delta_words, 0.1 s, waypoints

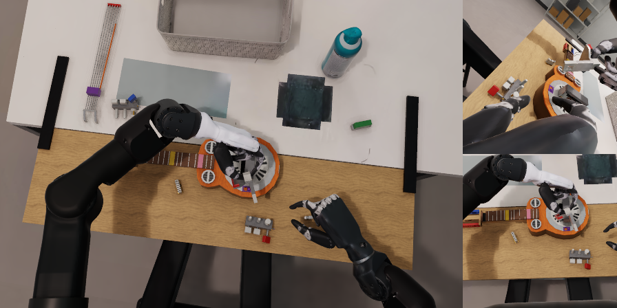R 140 910 49, -88 45 14, -15 -56 82, 29, tips -16 94 168, -16 146 178, -33 104 137, -39 104 115, -53 104 115. L 36 864 132, 23 28 -93, 95 14 28, 16, tips 42 111 146, 41 157 144, 50 116 106, 63 116 91, 86 113 82. Camera 1038, 0 98 20, 100 0 0

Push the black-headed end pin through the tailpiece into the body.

R right 30 down 24 tipnear 8 cw 2 tipright 4 close 1t500501500 L right 24 down 5 away 5 tipaway 9 cw 2 close 16t500500500l500500500
